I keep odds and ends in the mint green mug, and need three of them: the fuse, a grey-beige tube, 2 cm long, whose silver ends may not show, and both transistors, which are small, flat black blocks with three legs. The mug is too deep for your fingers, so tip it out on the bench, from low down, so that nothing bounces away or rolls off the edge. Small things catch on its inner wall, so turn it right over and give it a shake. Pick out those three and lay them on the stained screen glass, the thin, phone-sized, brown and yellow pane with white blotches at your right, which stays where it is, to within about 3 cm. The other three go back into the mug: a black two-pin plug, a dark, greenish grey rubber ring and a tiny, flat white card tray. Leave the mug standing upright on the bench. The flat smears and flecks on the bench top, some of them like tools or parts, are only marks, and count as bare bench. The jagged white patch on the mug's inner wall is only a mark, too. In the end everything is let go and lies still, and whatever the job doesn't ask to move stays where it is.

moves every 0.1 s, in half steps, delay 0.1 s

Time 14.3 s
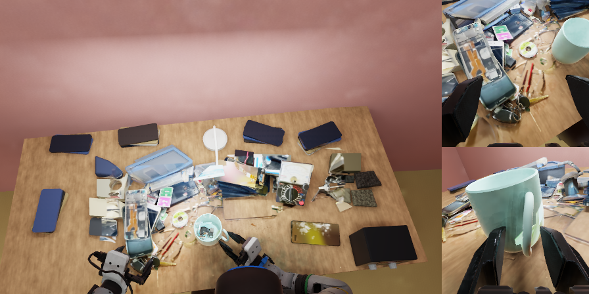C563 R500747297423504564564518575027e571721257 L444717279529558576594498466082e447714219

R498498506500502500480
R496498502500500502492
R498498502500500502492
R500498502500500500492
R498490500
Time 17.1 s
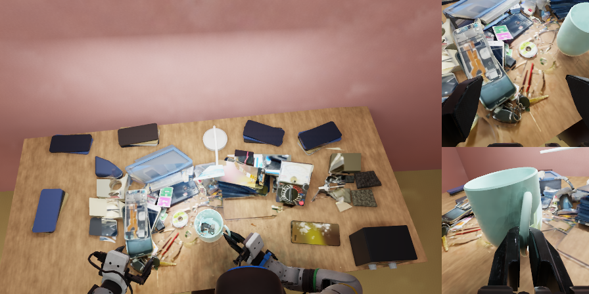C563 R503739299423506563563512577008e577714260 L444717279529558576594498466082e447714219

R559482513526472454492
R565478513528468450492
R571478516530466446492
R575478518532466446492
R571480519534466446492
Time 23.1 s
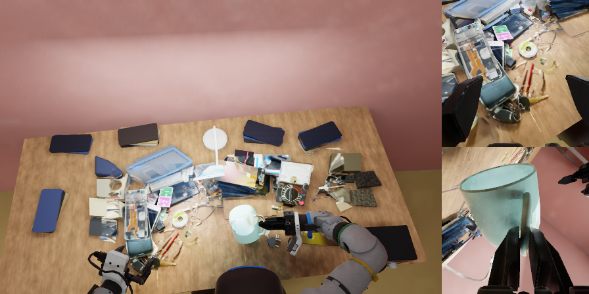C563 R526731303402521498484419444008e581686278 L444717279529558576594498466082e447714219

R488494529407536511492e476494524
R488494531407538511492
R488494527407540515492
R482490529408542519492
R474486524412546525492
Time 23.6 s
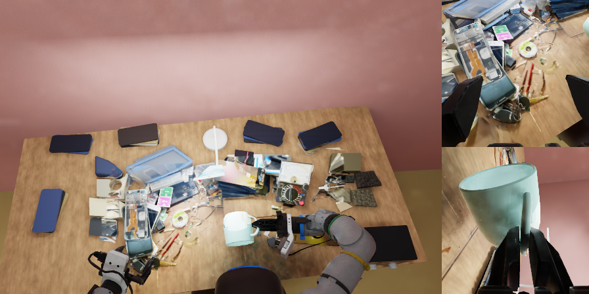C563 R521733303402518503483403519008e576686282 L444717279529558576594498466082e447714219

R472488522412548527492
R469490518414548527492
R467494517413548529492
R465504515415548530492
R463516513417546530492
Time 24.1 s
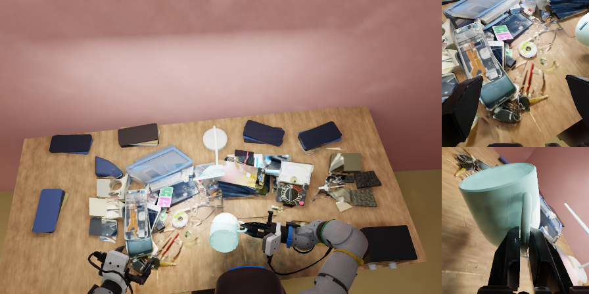C563 R512733302403509521511438578008e573691283 L444717279529558576594498466082e447714219

R461526511423544530492
R459530511426542528492
R463530511434538527492
R467528511442534524492
R479524514459526517492
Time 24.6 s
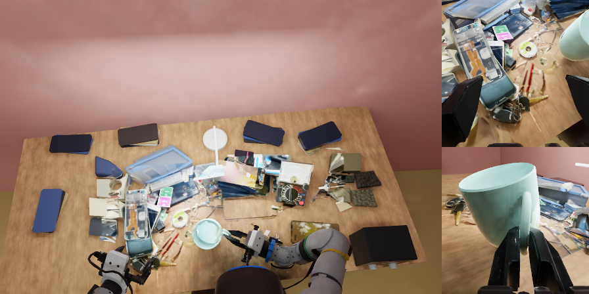C563 R501739298409505541540496591008e566701283 L444717279529558576594498466082e447714219

R487512517473520512492
R499506518488514505492
R503504514496508500492
R505502512
R503500510e508502495
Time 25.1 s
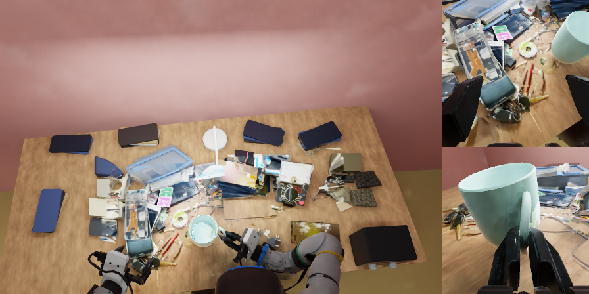C563 R498742299413507548549514586008e564706282 L444717279529558576594498466082e447714219

R505502512e508502495
R505502512
R502500506
R502502506
R502500504
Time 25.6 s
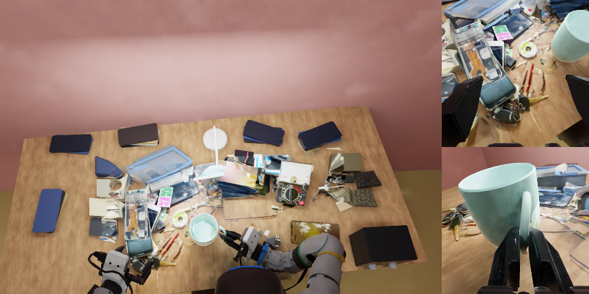C563 R498742299413507549550514586008e565706281 L444717279529558576594498466082e447714219

R502500504
hold
hold
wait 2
R500504500
R500510500
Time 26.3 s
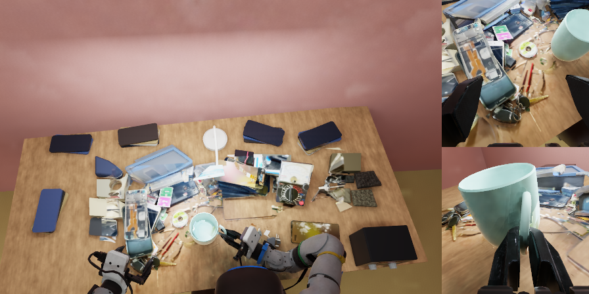C563 R498742300413507549550513586008e565706281 L444717279529558576594498466082e447714219

R500518500
R500524500
R500520502
R502516504
R502506504
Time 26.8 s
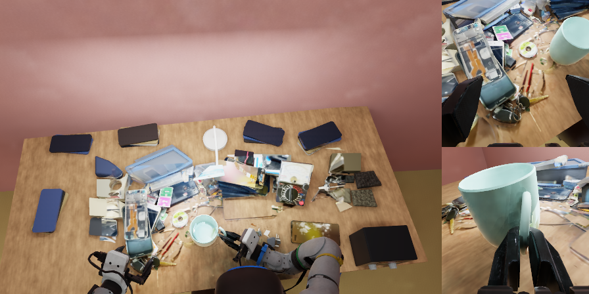C563 R498746300413508549550513586008e564709280 L444717279529558576594498466082e447714219

hold
R500498500500502502518
R500498500500502502519
R500506498500500498514
R500510494
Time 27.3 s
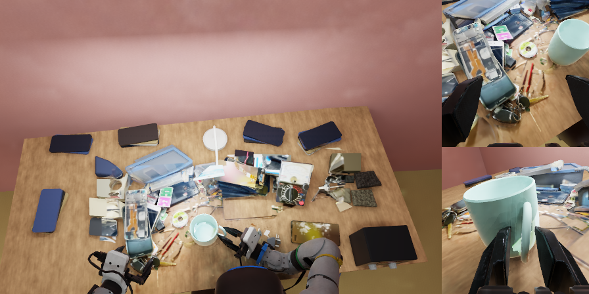C563 R498745301414505551551514585024e563709279 L444717279529558576594498466082e447714219

R500510494
R500508496
R502506498
R506500496
R513496493
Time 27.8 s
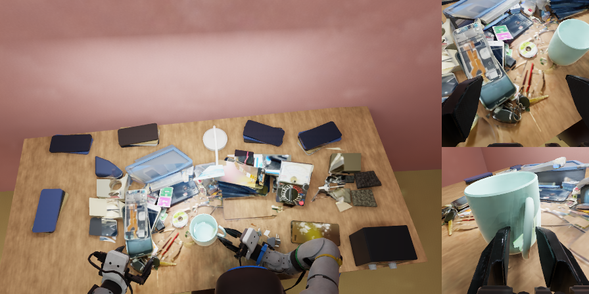C563 R498746300413506550550513585025e564709279 L444717279529558576594498466082e447714219

R525488488
R533480483498498498500
R543476483499490486515
R547476484498482476515
R551486490497474460508
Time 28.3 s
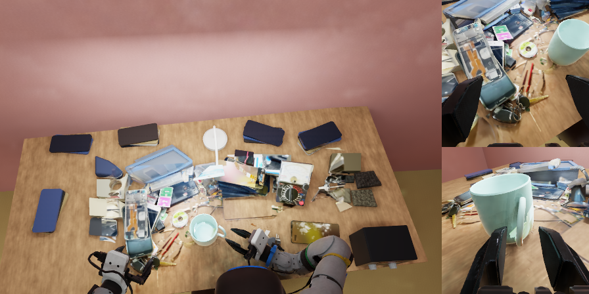C563 R506743299413511548549510587035e569703280 L444717279529558576594498466082e447714219

R551496492494468449500
R554504498493468439500e534388499
R560510501489468435500e531394484
R560510503489466433500
R552504504491462433500
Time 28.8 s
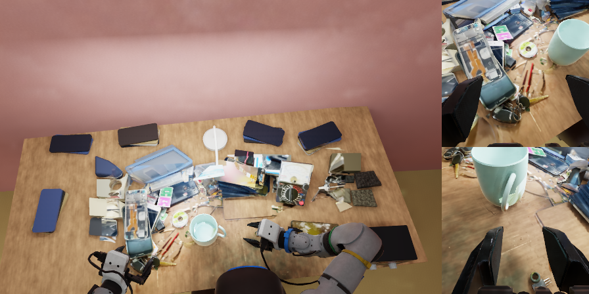C563 R518740300416548526526493596039e576679282 L444717279529558576594498466082e447714219

R562508505491466431500
R570508507491468431500e493446487
R571506512493470433500e491460491
R567498517497468434500
R554492522501468440500
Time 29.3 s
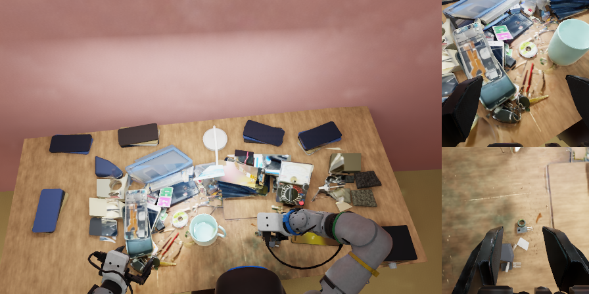C563 R531740301447584502494494600039e574664281 L444717279529558576594498466082e447714219

R552494522502474448500
R543496517501482462500e492496505
R529494516502488474500e502504500
R511492517505494488500
R499492514504498494500
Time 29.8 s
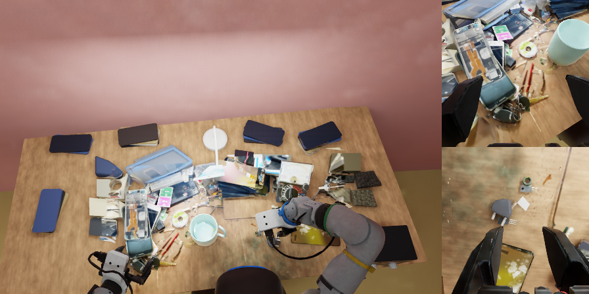C563 R540740303476597493475500597039e569660282 L444717279529558576594498466082e447714219

R497494510
R495494510
R495494510
R495494510
R495494508
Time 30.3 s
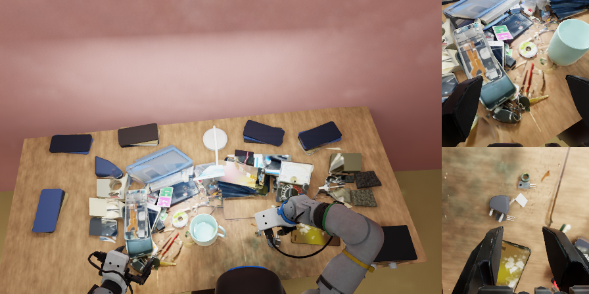C563 R541739304478597494474500596039e569660282 L444717279529558576594498466082e447714219

R498496506
R498496504
hold
hold
hold
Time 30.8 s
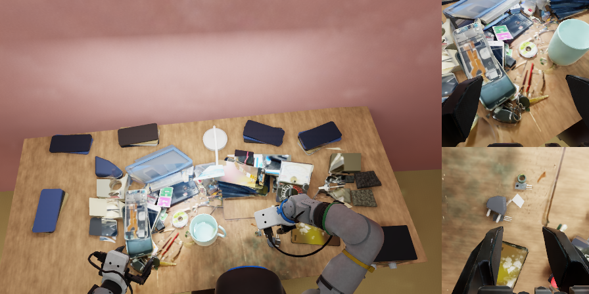C563 R540739304478597495474499597039e569660282 L444717279529558576594498466082e447714219

hold
R500504496500506498500
R501510490500512496500
R502522476501526488505
R503530464501536484505
R505536456500544480500
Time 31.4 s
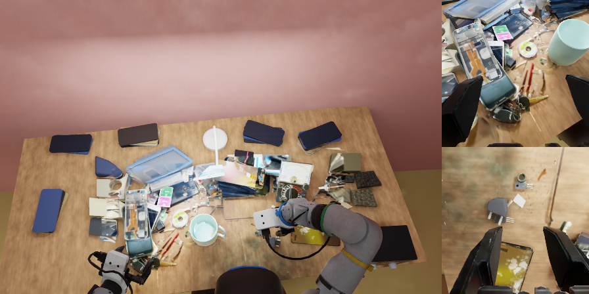C563 R540741303481598499484498599042e568660283 L444717279529558576594498466082e447714219

R508538452498548478500
R507530460497538482500
R506520470497528488500e495522512
R505510484498514494500e502516504
R503506490498506496500
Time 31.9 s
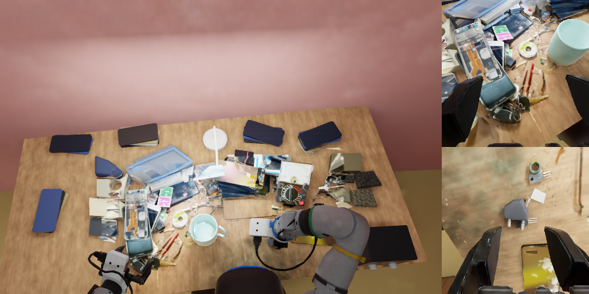C563 R541747296493600502512498599043e564663287 L444717279529558576594498466082e447714219

R502502494
R500502494
R500502494
R502504494
R502502494
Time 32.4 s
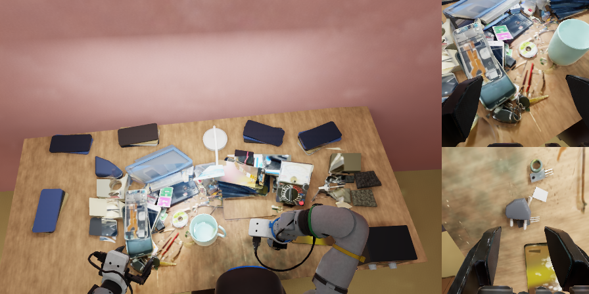C563 R541747295495600503514498599043e564664287 L444717279529558576594498466082e447714219

R500502496
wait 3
R500518496
R500534494498500500500
R498538498
R500532506
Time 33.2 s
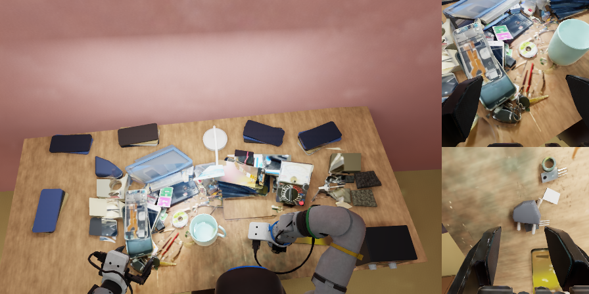C563 R541751293495600500513501599043e564667288 L444717279529558576594498466082e447714219

R499522508
R501514508
R502510506
R502510504
R502506504502498500460
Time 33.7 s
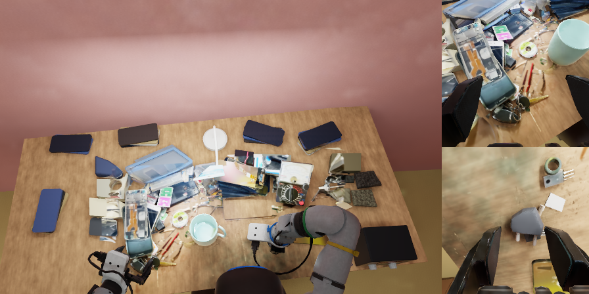C563 R541755293495600500514500599043e563671289 L444717279529558576594498466082e447714219

R502502504502498500460
R502500504502498500469
R502500502500500500469
R502500502500500500469
R502482502
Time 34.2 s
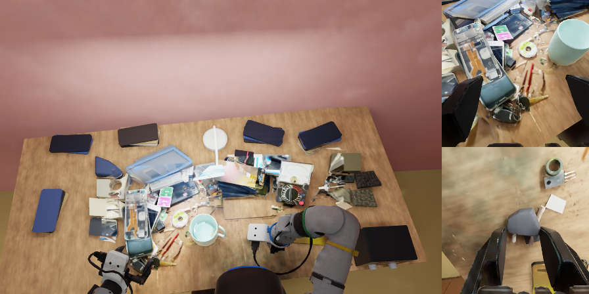C563 R541756294494600501513500599031e563671289 L444717279529558576594498466082e447714219

R502464502
R500450500
R498450494
R496468494
R496486494
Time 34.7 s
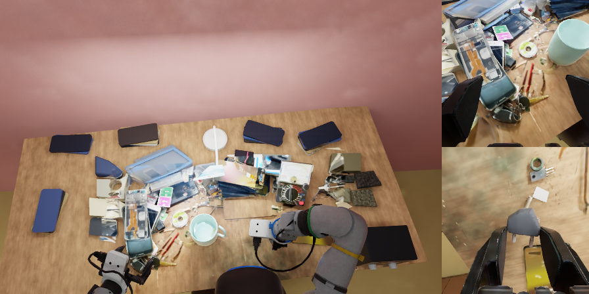C563 R541748295495600503513498599031e564665287 L444717279529558576594498466082e447714219

R496496494
R496496498
R496496498
R496498500
R496498500
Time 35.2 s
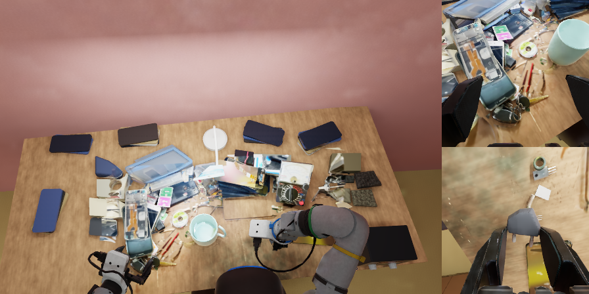C563 R541747295495600502513499599031e564664287 L444717279529558576594498466082e447714219

hold
hold
hold
hold
R488492501500494500490
R476484504500488500490
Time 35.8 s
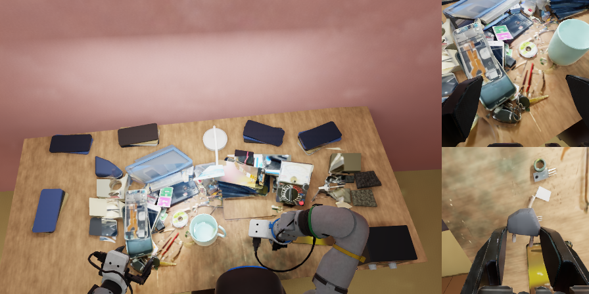C563 R541746295495600502513499599031e563664287 L444717279529558576594498466082e447714219

R445466508500476502490
R423452510500466502490
R398436516500456502490
R384428517500452502490
R378432523502454502490
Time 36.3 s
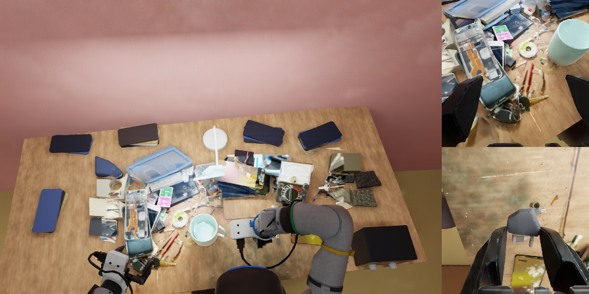C563 R525737296494600499488500599031e552658287 L444717279529558576594498466082e447714219

R378438525502460504490
R380456527502474504490
R379468531504486504490
R391490530504496504490
R405504533506502506490
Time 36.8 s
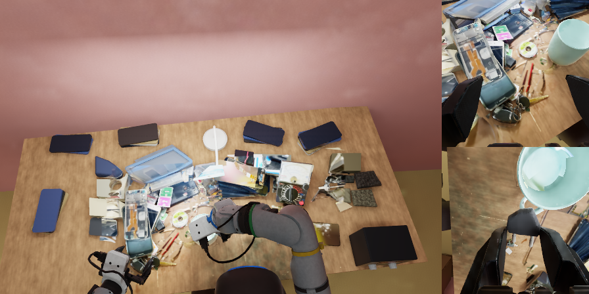C563 R498728298495600496463502593031e532657284 L444717279529558576594498466082e447714219

R434526529506504506490
R456542527506504504490
R482556525506504502490
R496564524506504502490
R502560522506504502490
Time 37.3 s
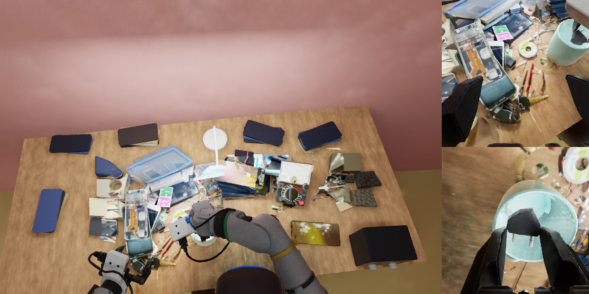C563 R486737299493600495462502593031e520668283 L444717279529558576594498466082e447714219

R500554520506502500490
R503538518506502500490
R503526516
R505512516506500500514
R503504516506500498505
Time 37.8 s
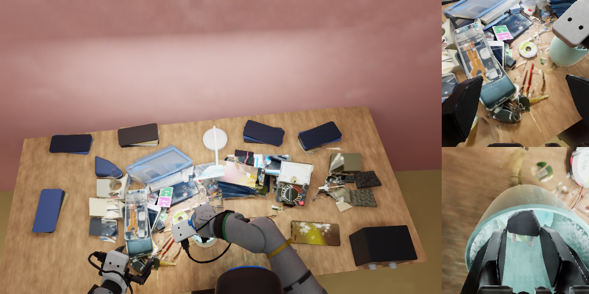C563 R486747300492600496463501593032e519675284 L444717279529558576594498466082e447714219

R503500512
R503500512
R505500512
R505500512
R503486510
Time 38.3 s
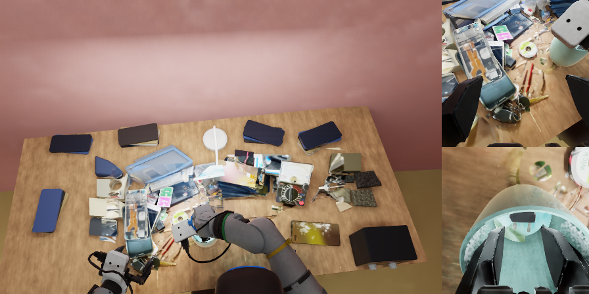C563 R486747301493600497463500593036e519675284 L444717279529558576594498466082e447714219

R501474508
R502440504
R500416498
R523414490496504502500
R544428481494508502500
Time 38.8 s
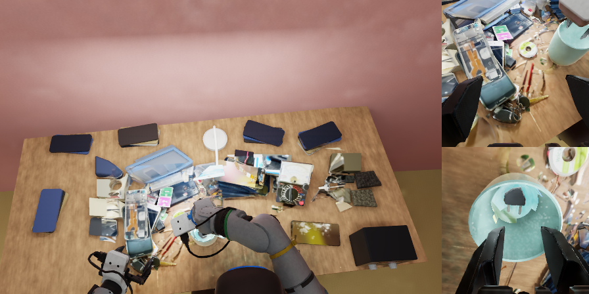C563 R487736304493600501463496593036e522668284 L444717279529558576594498466082e447714219

R580468476494518500500
R602502472494524498500e594478527
R623538469494538498500e608506532
R625554470496544498500
R623562469496552498481
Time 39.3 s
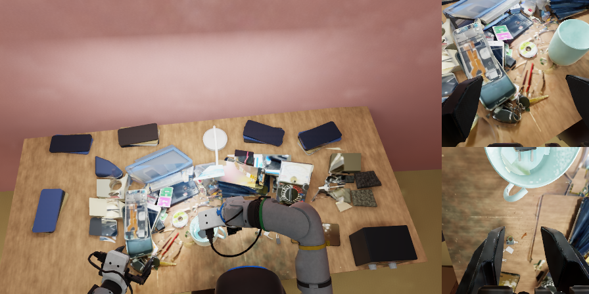C563 R509733303492600501485498599036e541660288 L444717279529558576594498466082e447714219

R621566471496558498481
R610564474496558498489
R596558477498554500500e587548489
R566542483498538500500e565540487
R541526487498526502500
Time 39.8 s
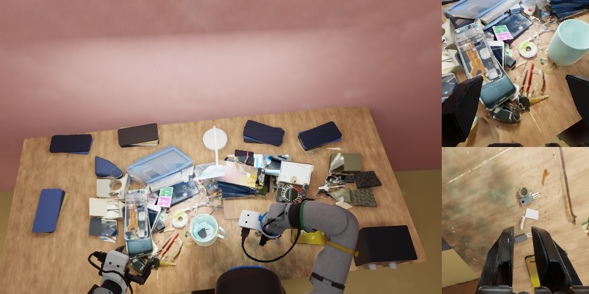C563 R536747298496600503530499596017e561668289 L444717279529558576594498466082e447714219

R508508497500510502500
R498502496
R490500493
R492498493
R493498491
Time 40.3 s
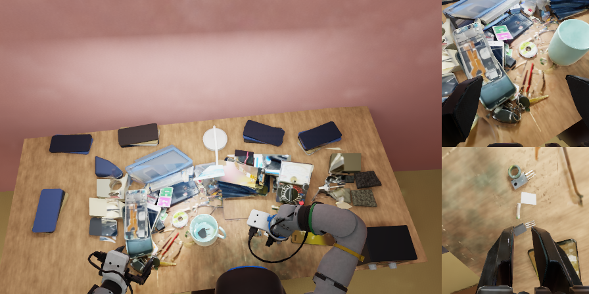C563 R540749298496600504537498593017e566671288 L444717279529558576594498466082e447714219

R491500491
R492500495
R494500498
R496498498
hold
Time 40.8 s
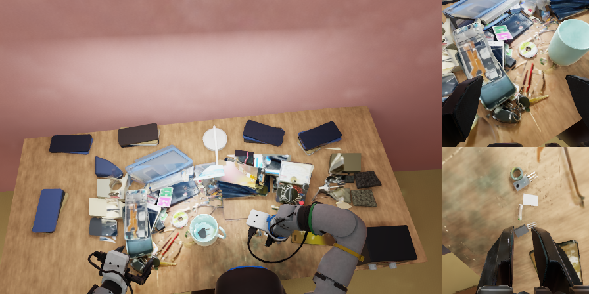C563 R540749298496600503537499593017e566672288 L444717279529558576594498466082e447714219

hold
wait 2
R500512502502496500500
R500524502502492500500
R502530504502492500500
R504528506
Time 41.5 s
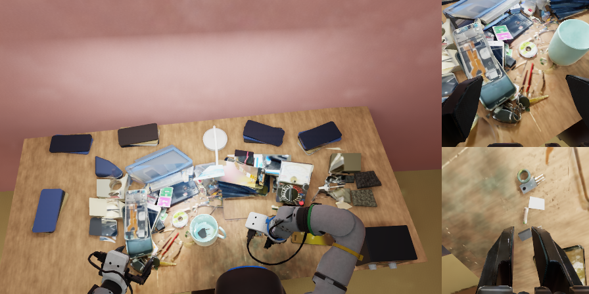C563 R539751297494600502535500594017e566673288 L444717279529558576594498466082e447714219

R506522506
R504518506
R504516504e506522498
R504516502e506522498
R502510506
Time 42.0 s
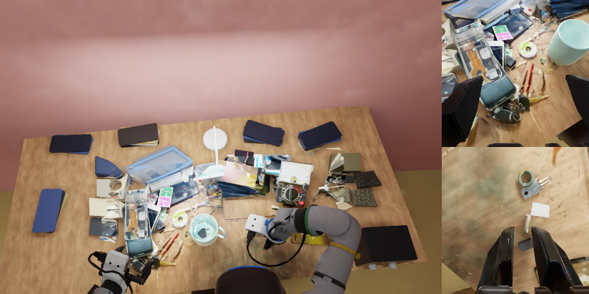C563 R539756296494600501534501594017e565677289 L444717279529558576594498466082e447714219

R501508510
R502510504
R502508504
R502504504
R502504504502500500483
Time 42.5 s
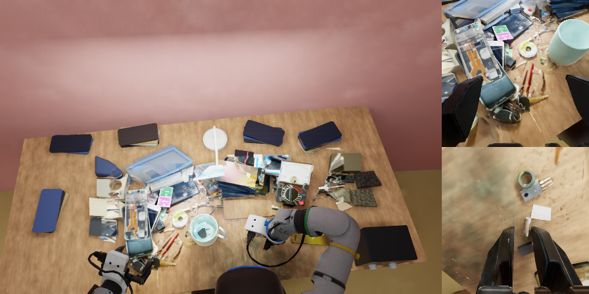C563 R539758297495600502534500594017e566679289 L444717279529558576594498466082e447714219

R502504504502498500483
R502502502502498498494
R504504504
R504504504
R504502504
R504502504
R504504504
R504504504
R504502504
R504504502
R504504502
R504504504
R504502504
R504494504
R504484504
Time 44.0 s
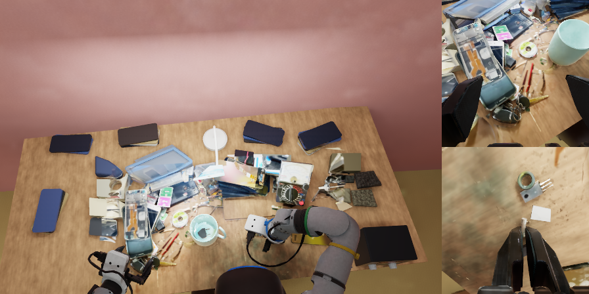C563 R539758297494600502534500594004e566679289 L444717279529558576594498466082e447714219

R518470503500488500496
R530462504500478500496
R557466510502454498496
R579476510500438496496
R601488516502422498496
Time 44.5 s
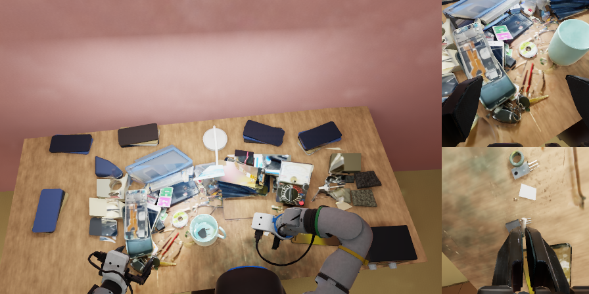C563 R545751299493600502520499598004e571673285 L444717279529558576594498466082e447714219

R609498516500412498496
R613504513500406496496
R615504515500404494496
R604512510498416494496
R592520503496430494496
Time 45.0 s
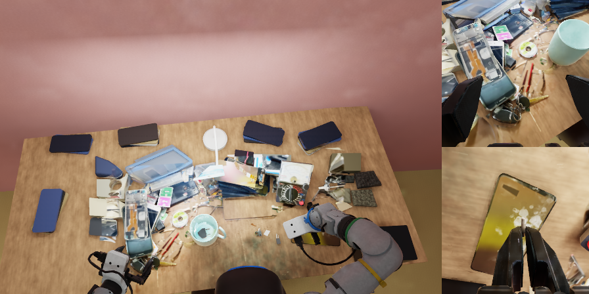C563 R567750304492600500460496591004e581669276 L444717279529558576594498466082e447714219

R564530501496454496496
R542534501498472498496
R524528500498488498496
R518520499
R514512499
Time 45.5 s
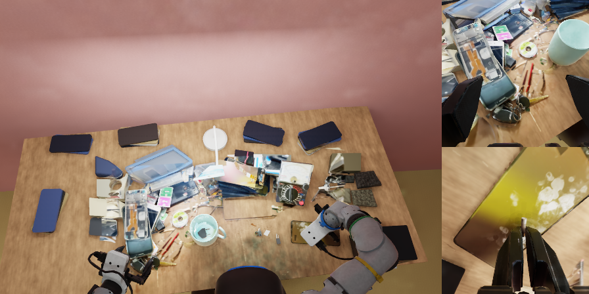C563 R576755305493600497436498577004e581674277 L444717279529558576594498466082e447714219

R512508497
R512504497500500496519
R510502495500500496519
R510502495498500496514
R512502495
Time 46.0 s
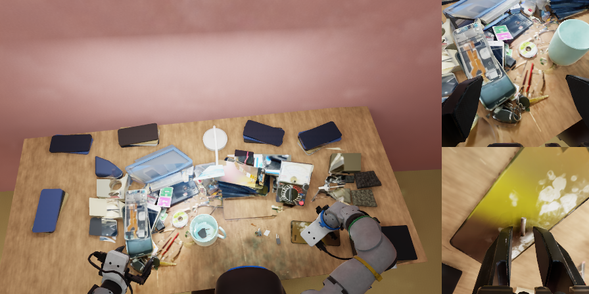C563 R577757305493600497435498576021e581675277 L444717279529558576594498466082e447714219

R510502499
R504500498
hold
R500492498
R500482498
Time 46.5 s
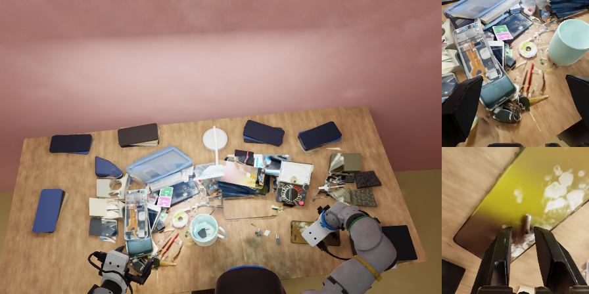C563 R578757305495600496436499577022e581675277 L444717279529558576594498466082e447714219

R490470497500490500500
R480464494500482500500
R455468486500462500500
R439476479498448500500
R422490476498430500500
